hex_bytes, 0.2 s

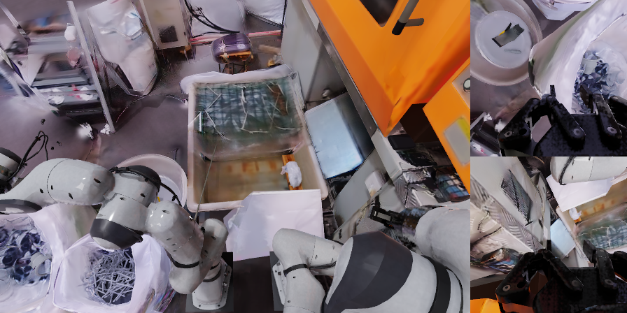R 338 556 187, 20 89 42, -91 1 41, 56. L -776 833 370, -9 100 1, -48 -3 -87, 46. Camera 1520, -2 83 55, 100 3 0

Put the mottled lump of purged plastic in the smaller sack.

8008008008008008005877B77738AD82F8048907A0
